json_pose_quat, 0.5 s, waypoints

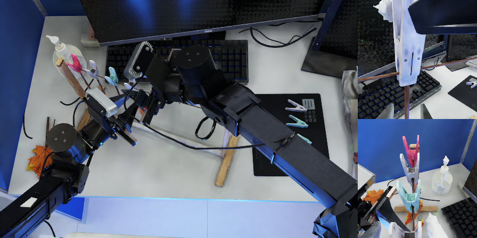R 360 139 317, 28 89 -36, 95 -30 -1, 42. L 362 151 237, 76 -64 -1, -64 -77 2, 24. Camera 7 -19 987, 38 8 -92, 5 -100 -6
{"right": {"position": [0.360, 0.139, 0.317], "rotation": [0.340, -0.666, -0.483, -0.455], "gripper": 0.042}, "left": {"position": [0.362, 0.151, 0.237], "rotation": [0.247, 0.671, -0.238, 0.657], "gripper": 0.024}}

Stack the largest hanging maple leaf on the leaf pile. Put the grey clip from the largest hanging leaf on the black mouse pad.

{"right": {"position": [0.365, 0.145, 0.313], "rotation": [0.334, -0.669, -0.482, -0.456], "gripper": 0.034}, "left": {"position": [0.368, 0.147, 0.236], "rotation": [0.240, 0.672, -0.238, 0.659], "gripper": 0.000}}
